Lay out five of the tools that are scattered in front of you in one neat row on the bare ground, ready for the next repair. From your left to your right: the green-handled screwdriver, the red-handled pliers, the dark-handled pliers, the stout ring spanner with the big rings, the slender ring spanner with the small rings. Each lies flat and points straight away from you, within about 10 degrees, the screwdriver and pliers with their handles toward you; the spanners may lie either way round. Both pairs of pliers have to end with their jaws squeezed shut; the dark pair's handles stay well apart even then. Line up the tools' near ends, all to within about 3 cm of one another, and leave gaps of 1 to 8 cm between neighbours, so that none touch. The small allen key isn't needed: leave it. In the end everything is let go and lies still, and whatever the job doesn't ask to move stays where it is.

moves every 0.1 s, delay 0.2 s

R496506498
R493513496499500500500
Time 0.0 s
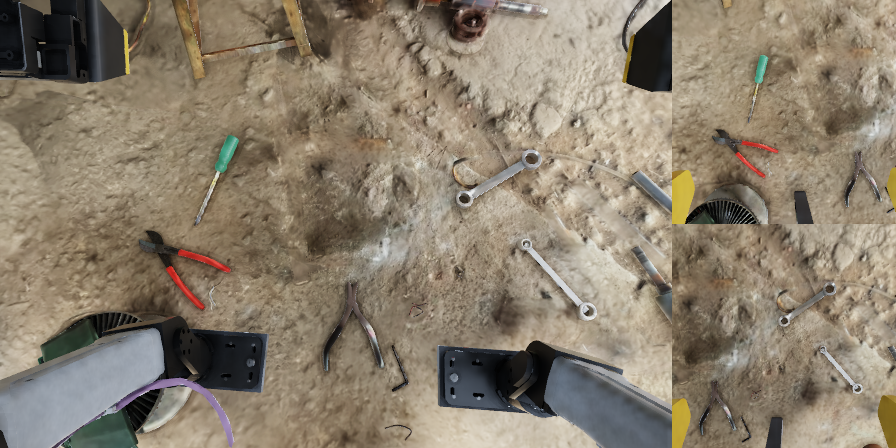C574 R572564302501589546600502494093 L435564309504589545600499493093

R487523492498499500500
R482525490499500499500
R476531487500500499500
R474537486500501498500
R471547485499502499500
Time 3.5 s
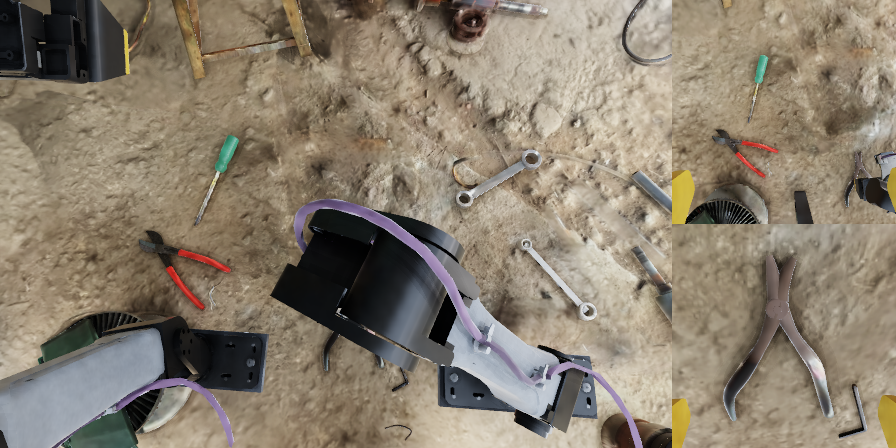C574 R501689259500600501600500503093 L435564309504589545600499493093

R502500498
R503500498
R504500498
R504500498
R504500498
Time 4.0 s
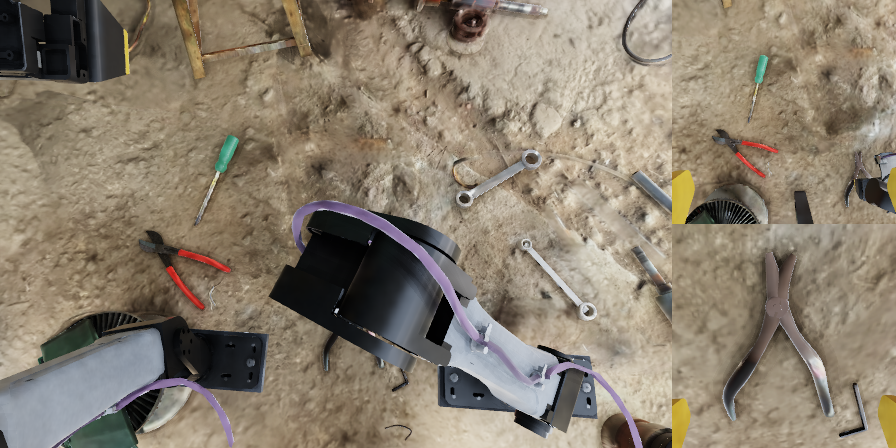C574 R501690259500600501600500503093 L435564309504589545600499493093

R503500499
R503500499
hold
hold
hold
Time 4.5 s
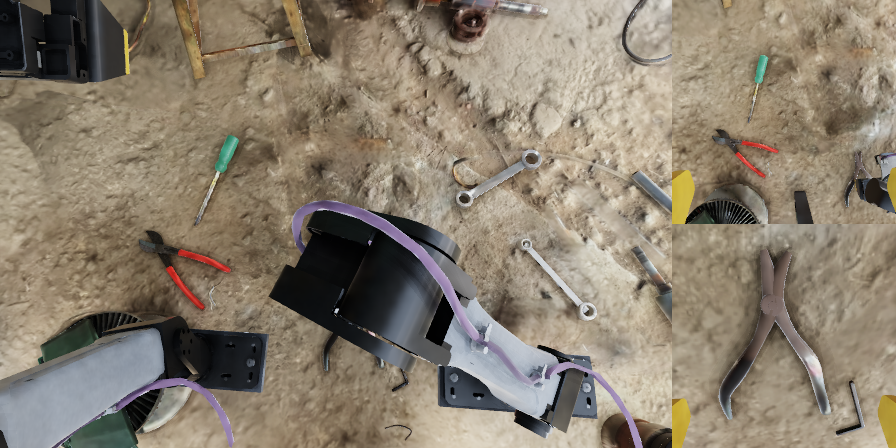C574 R502690259501600500600499503093 L435564309504589545600499493093

R499507498
R498514496
R495527494500501500500
R489535496
R484539500502502505500
R481540503503503507500
R481534505503502507500
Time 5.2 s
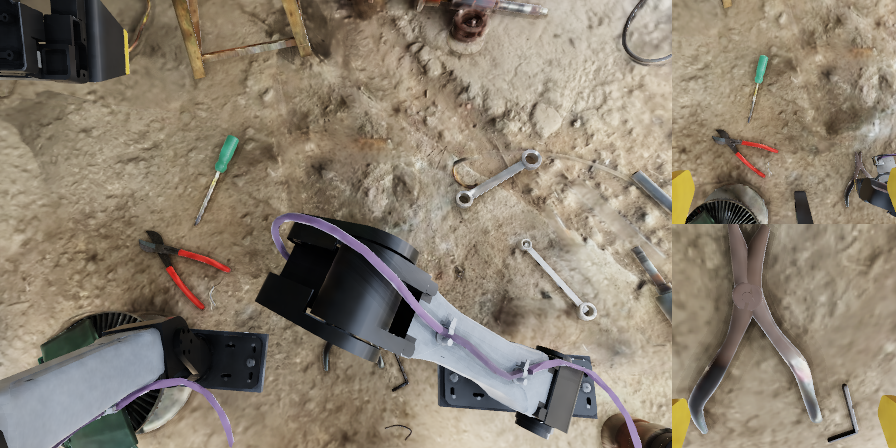C574 R505701255508600497600492504093 L435564309504589545600499493093

R482529506503502507500
R483522507503501507500
R485518507503501507500
R487513506503501506500
R488510505503501506500
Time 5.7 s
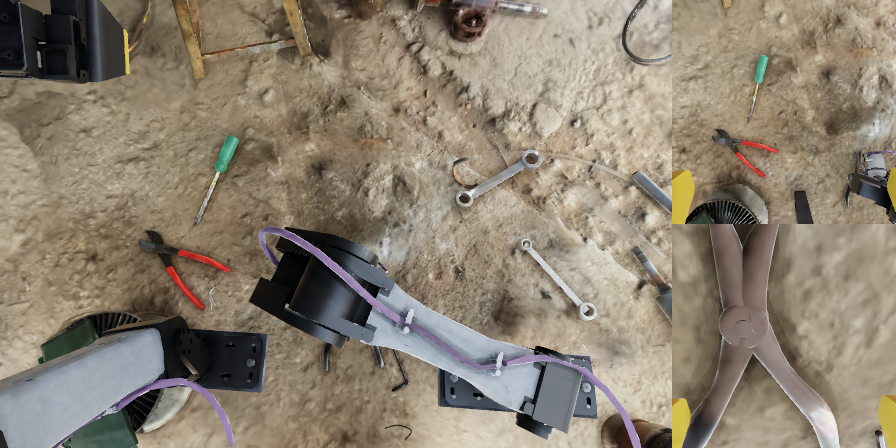C574 R503713255506600497600494503093 L435564309504589545600499493093

R491506504502501505500
R492504503502501504500
R492502503502501504500
R492502503502501503500
R492501503501500503500
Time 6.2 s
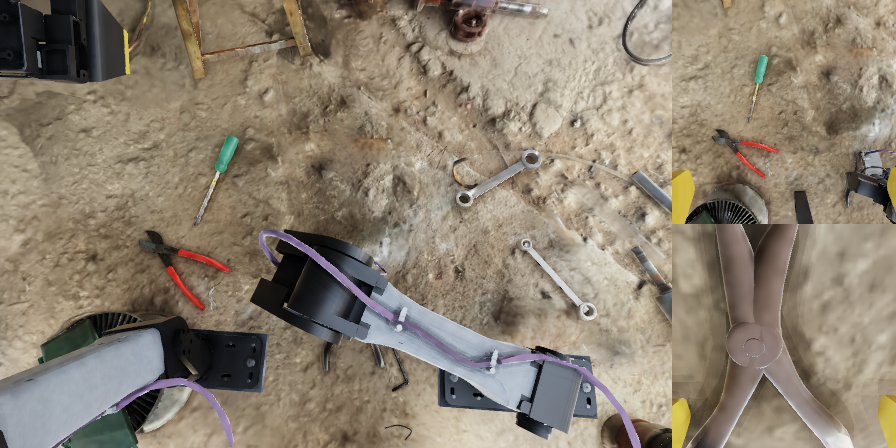C574 R502715255504600498600496502093 L435564309504589545600499493093

R492501504501500504500
R493501503501500503500
R495500503
R497500502
R497500502
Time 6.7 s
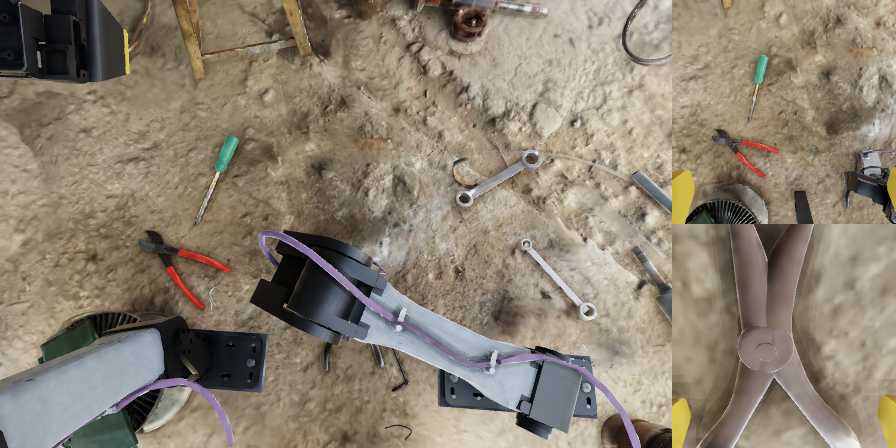C574 R501715255502600499600498502093 L435564309504589545600499493093

R498500501
hold
hold
hold
hold
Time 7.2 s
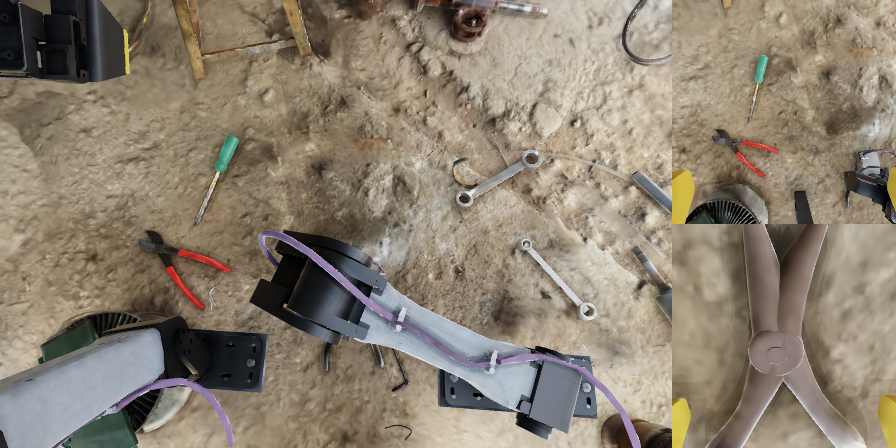C574 R500715256501600499600499502093 L435564309504589545600499493093

R501500500500500500460
R501500500500500500460
R501500500500500500460
R504500500500500499460
R504500499500500498460
R503500499500500499460
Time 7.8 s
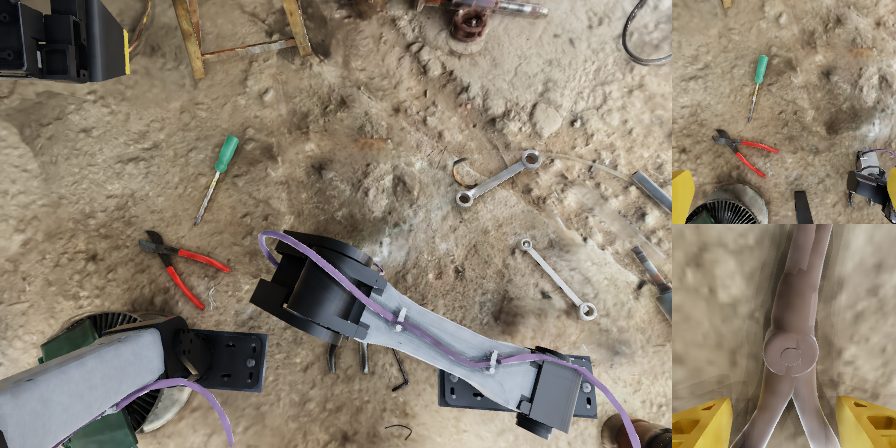C574 R499715256499600499600501502049 L435564309504589545600499493093

R503500500500500499460
R504500500
R502500500
hold
hold
R502500500
R502500500
R502500500
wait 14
R501493500 L497507499499498500500
R501485500 L494514498498497500500
R503472500 L489526497497494500500
R501458502 L484531496498490501500
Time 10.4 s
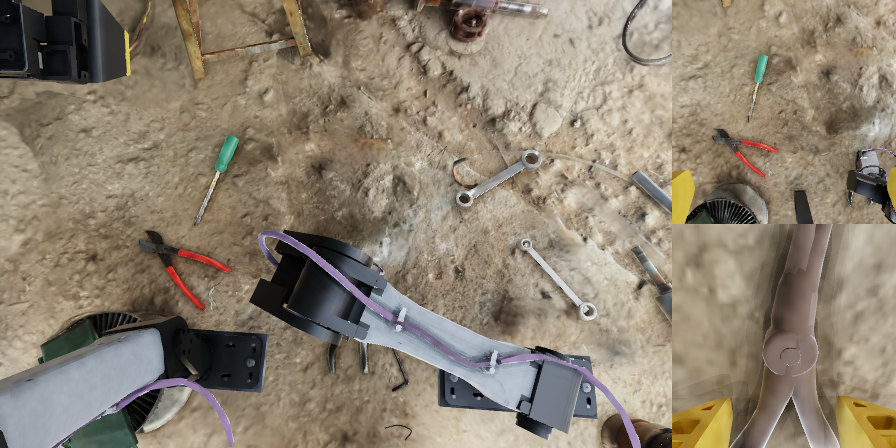C574 R500715256500600499600500502049 L435567308504590543600499493093

R502450514501500503490 L478539494499487501500
R506450525503499507490 L474544495500484502500
R525461538503500507490 L469553496499482502500
R542472544502499505490 L466559498498480502500
R546483550503496506490 L464562499498479502500
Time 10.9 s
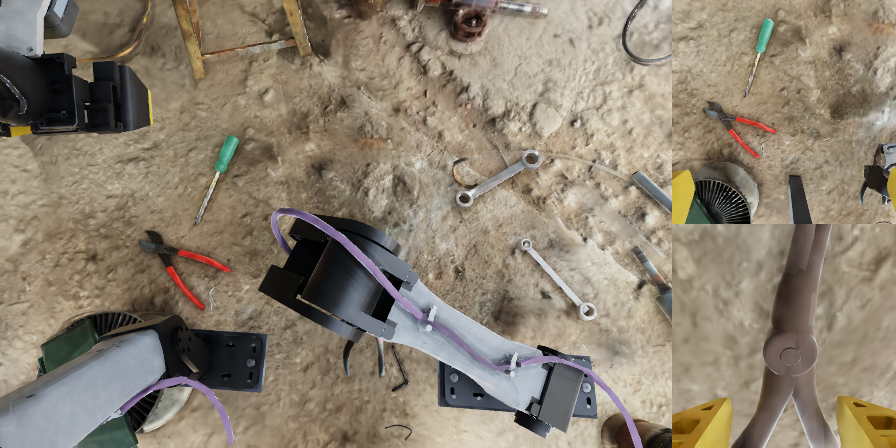C574 R512701258505600497600495500049 L429587304500594533600497506093

R541487557505493508490 L463563499499479502500
R539489560507491509490 L463564500499479502500
R542490561509489509490 L463567501498479501500
R551491552509489508490 L463569501497479501500
R559492543509488506490 L462569501497479501500
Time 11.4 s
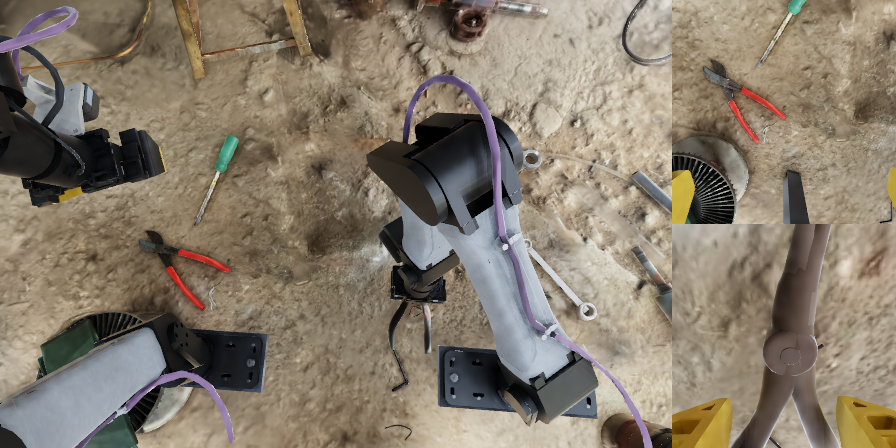C574 R538698271505599491600495493049 L418616298495597522595498532093

R564494533509488504490 L461569501497478501500
R568496527510487503490 L461569500498478501500
R565504527510487502490 L461569499498479500500
R562511529510488501490 L461570498498479500500
R546521530509488500490 L462570498498479500500
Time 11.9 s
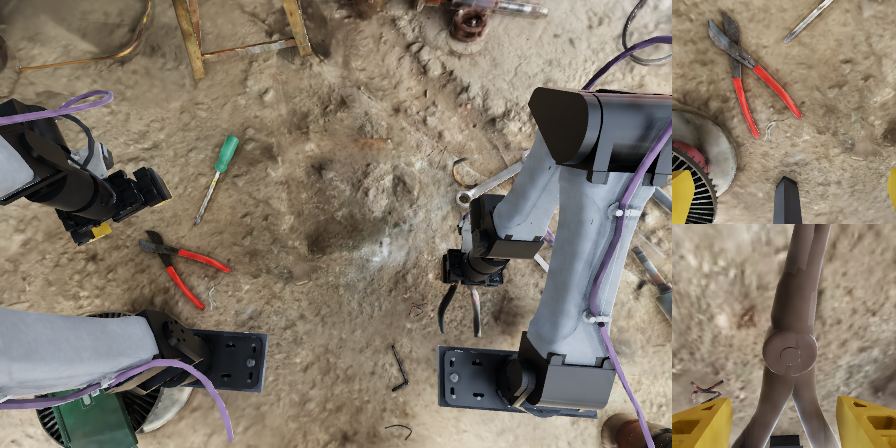C574 R565698276499600492600500492049 L406647295495599509583499555093

R533528526507489500490 L462570497497479500500
R517528518505491500490 L462564500498480500500
R508526513504493500490 L460559503499481501500
R505521514505496500490 L465550503500484501500
R506517518507498499490 L472544499499486500500
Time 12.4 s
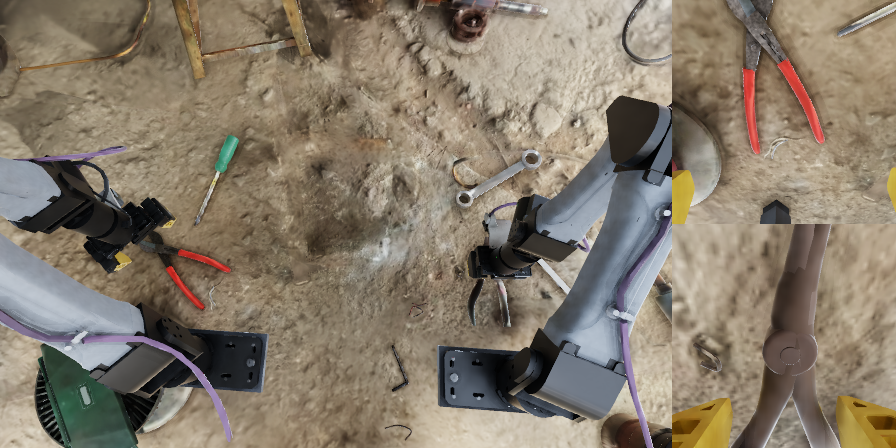C574 R577709280499600493600501501049 L394676291500600501567499574093

R508511522509499498490 L481534496498488499500
R508508522509500498490 L486528495497490498500
R508504522508500498490 L492517496498493499500
R508502521508500498490 L496510496498496499500
R507501521508500499490 L500505494498497499500
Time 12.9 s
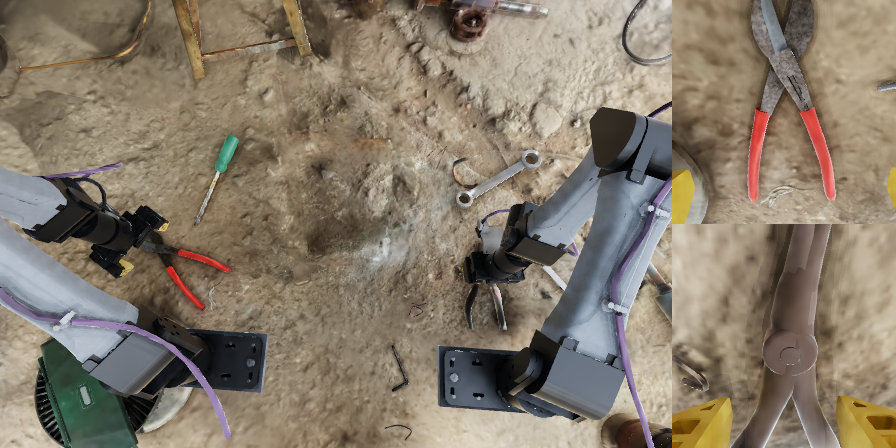C574 R577714280498600493600502503049 L386689292500600501557499582093

R507501520508500499490 L501504494497497498500
R507500520508500499490 L501504493497497498500
R507500520508500499490 L501504493497498498500
R506500518507500499490 L503504492497498498500
R504500513505500499490 L504504492497499498500
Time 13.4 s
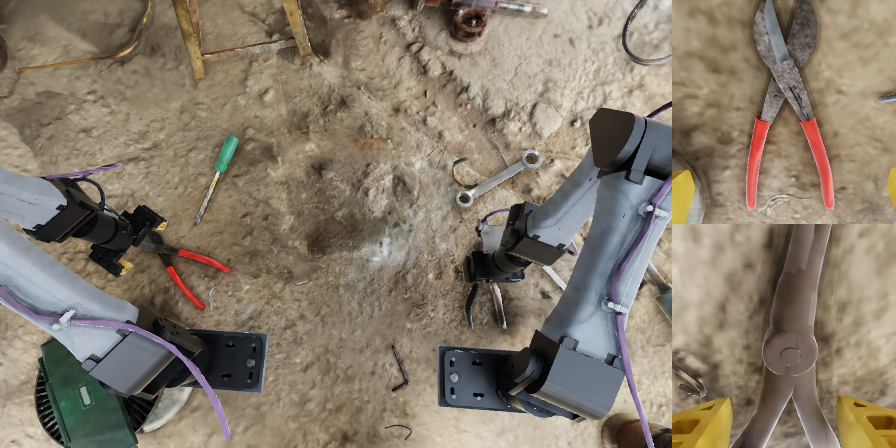C574 R578715281499600495600501503049 L385690293499600502556499583093

R501499507 L504502494497499498500
R500499502 L503501496
L501500498
hold
hold
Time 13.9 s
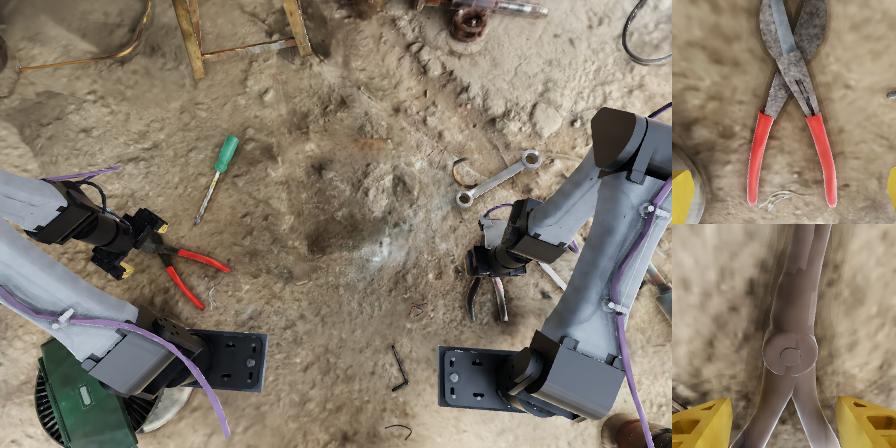C574 R579715285501600499600499503049 L386690291501600500554500584093

hold
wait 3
R499501500 L504506498501501501500
R499503500 L508512495
R500503500500500500534 L513525492501502501500
R500503500500500500534 L517535490501503501500
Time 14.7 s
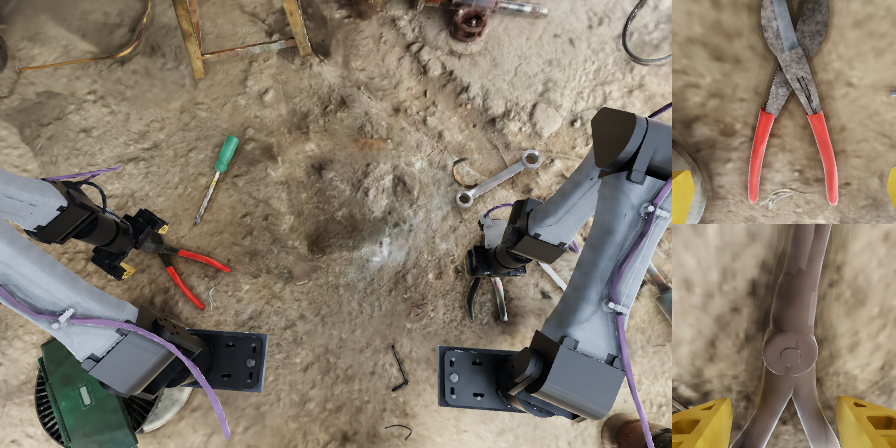C574 R579715285500600499600500503049 L387692290501600499554500584093

R500503500500500500528 L515541493501504501500
R500503500 L511542498503504502500
R500503500 L502536504504503504500
R499503500 L494531512505503505500
R499496498 L490522516506503506500
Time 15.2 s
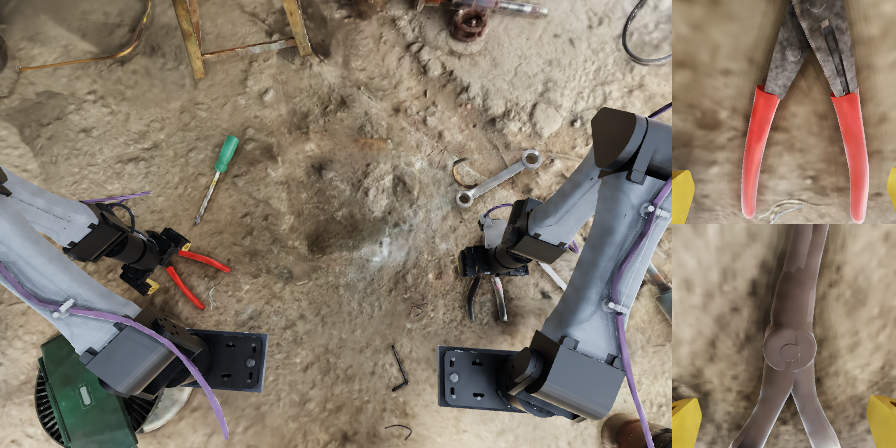C574 R579715285500600499600500503082 L395708282506600494554501584093

R499488498 L491518515505503505500
R500475500 L495512511504503504500
R500461502 L497510509503503503500
R510448506501496500500 L499506506502503503500
R518442507501492500500 L499503505502503503500
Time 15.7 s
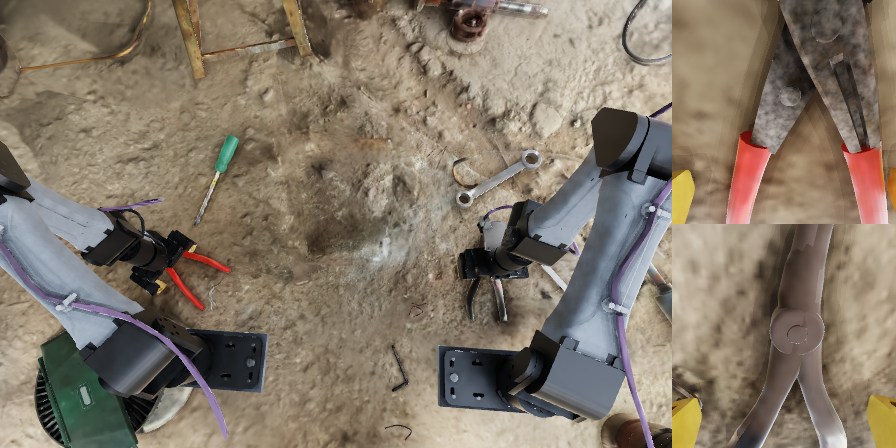C574 R578711282500600498600500503082 L392716285503600498554500584093

R536448501500482500500 L499501505502503502500
R547456493497472501500 L500501505502503502500
R551470487495465502484 L500500505502503502500
R548479486494461502484 L500500505502503502500
R541485493495462502492 L501500504501503502500
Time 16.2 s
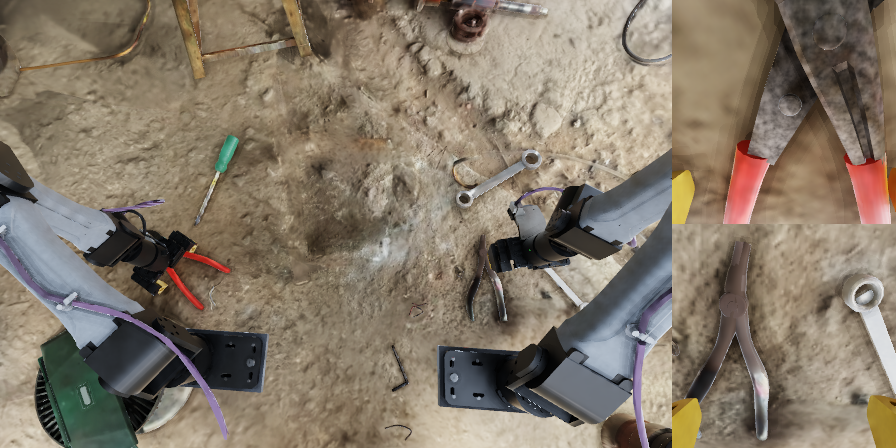C574 R594694285502600502598498519074 L392716285502600498554500584093

R535487496496464502500 L502500502
R526488497497470502500 L502500500
R520490496497476502500 L502500499
R508492495497484503500
R501493497497490503500
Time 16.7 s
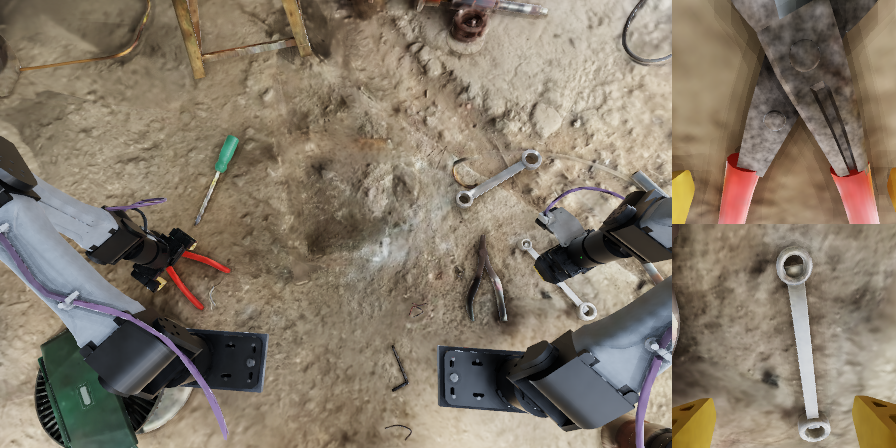C574 R611692284502600502585497553066 L391716287500600500556500583093

R496494497497494503500
R496494498497496503500
R497494499498498502500
R497494499498499502500
R498495500
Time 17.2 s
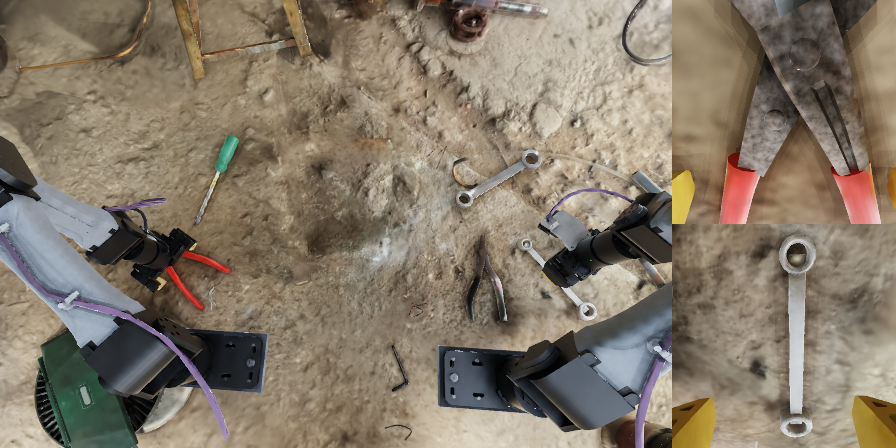C574 R611692283500600500580499560066 L391716287500600500557500582093

R500495501
R502495503
R503495503
R503496503
R503497503
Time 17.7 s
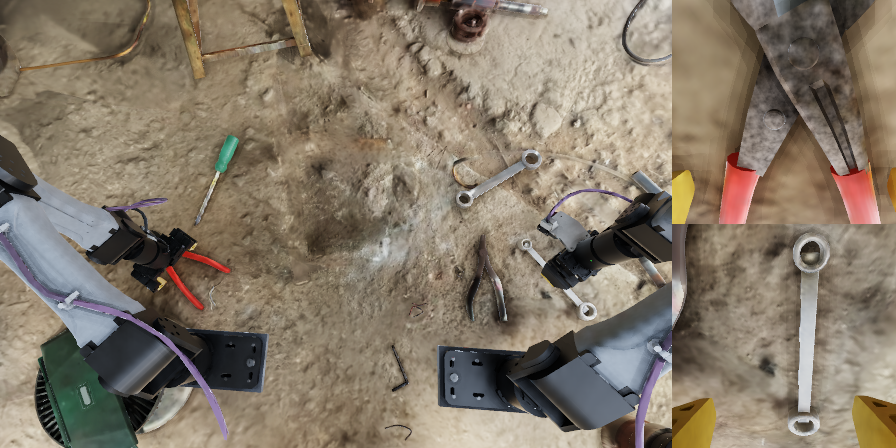C574 R610691282498600498580503560066 L392716287500600500557500582093

R501499502
hold
hold
L500500499500500499460
L500500499500500499460
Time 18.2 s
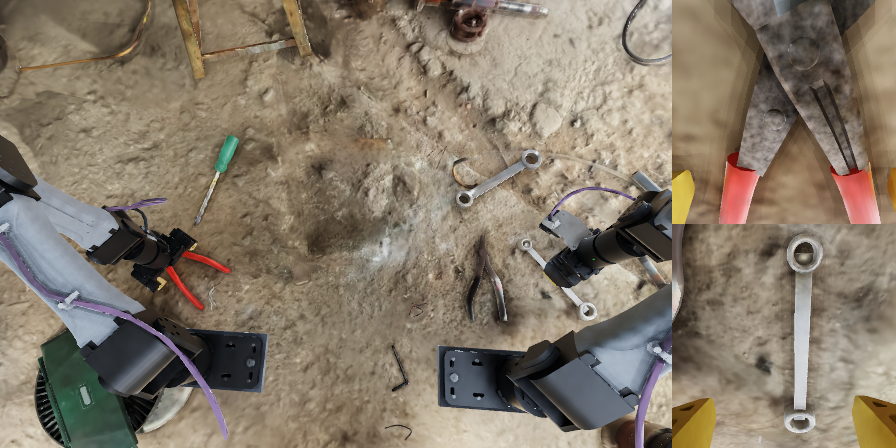C574 R611691283499600499580502560066 L392716287500600500557500582093

L500500499500500500460
L501500499500499499460
L500500500501499499460
L500500500501499499460
L501500500501499499460
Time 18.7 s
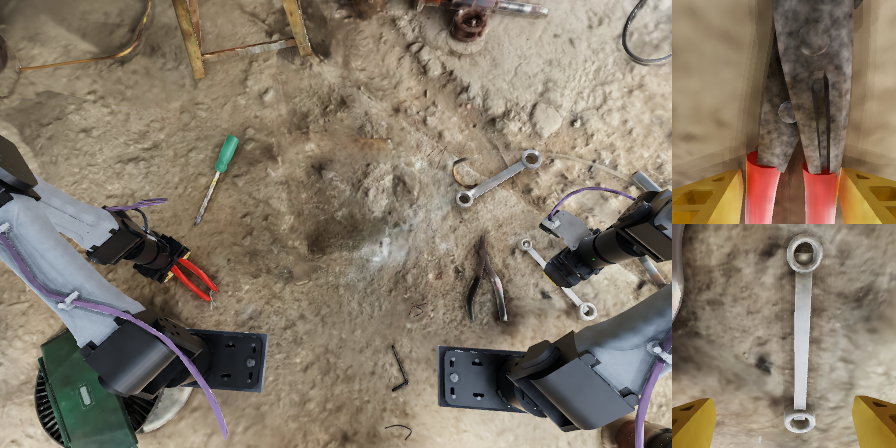C574 R611691283499600499580502560066 L392716287499600499557501582043

L501500501500500499460
hold
hold
L502500498
L502500498
hold
hold
hold
L502500499
L502500499
L502500499
L502500498
L502500498
L502500498
L502500499
L502500499
L502500499
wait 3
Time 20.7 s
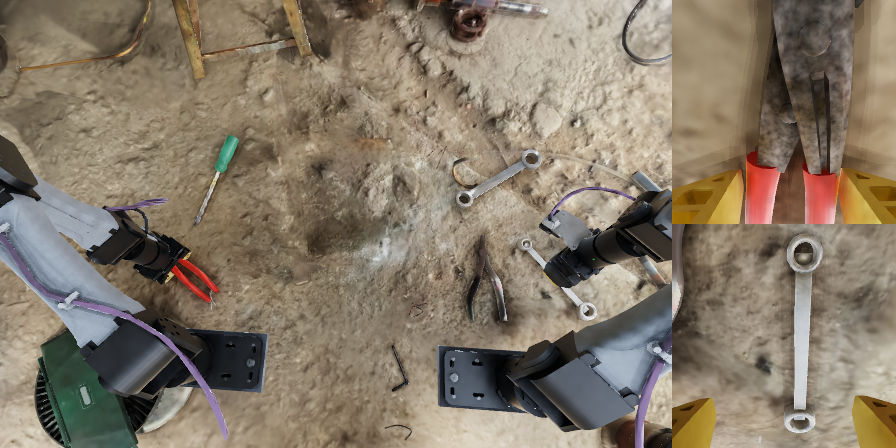C574 R611691283499600499580502560066 L392716286501600498557501582043

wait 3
L498500501
hold
hold
L499492502
L499484502
L501468502
L501453504
L514446510503504504490
L524448519506508506490
L544462522507512507490
